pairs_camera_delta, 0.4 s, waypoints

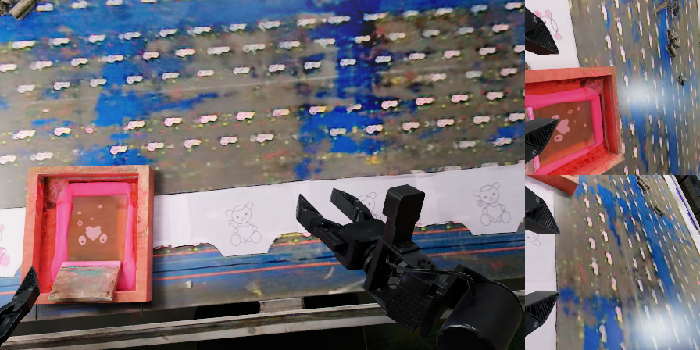R 95 41 859, -46 -48 75, 88 -11 47, 66. L -432 162 846, 8 -61 79, 99 11 -2, 74. Camera 994, 0 -19 -98

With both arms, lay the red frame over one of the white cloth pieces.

R: position x=-158 y=+37 z=+22 rotation rx=-12.2 ry=-3.6 rz=+0.3 grip=-8 | L: position x=-7 y=+7 z=+28 rotation rx=-1.9 ry=-0.9 rz=-3.9 grip=-14
